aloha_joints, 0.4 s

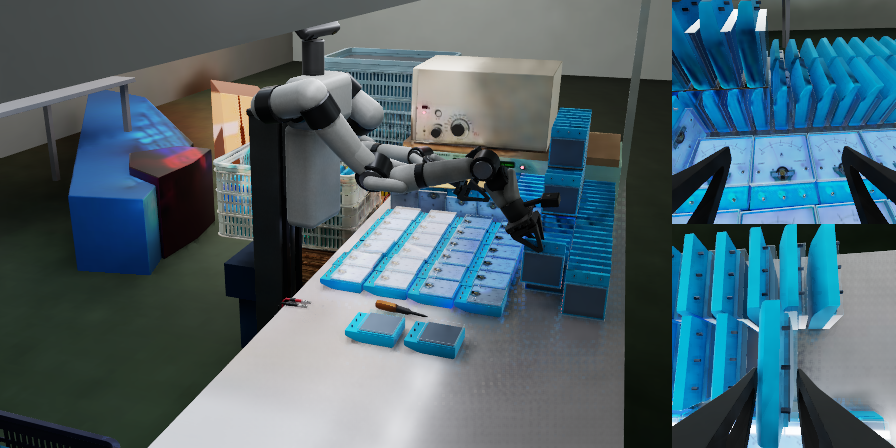R joints -13 -31 -2 -83 -17 69 0, 666 14 149, 58 17 -80, 13 -98 -12, 32. L joints 45 47 29 -149 50 26 19, 442 303 166, 93 9 -36, 9 -100 0, 89. Torso joints 702. Base. Camera 1065 -1743 835, -46 82 -34, 87 48 0
[0.783, 0.824, 0.500, -2.604, 0.875, 0.451, 0.335, 0.99, -0.221, -0.545, -0.043, -1.455, -0.304, 1.212, 0.002, 0.35, 0.702, 0.000, 0.000, 0.000]

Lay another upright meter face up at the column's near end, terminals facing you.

[0.783, 0.824, 0.500, -2.604, 0.875, 0.451, 0.335, 0.99, -0.227, -0.536, -0.049, -1.476, -0.300, 1.229, -0.003, 0.00, 0.702, 0.000, 0.000, 0.000]
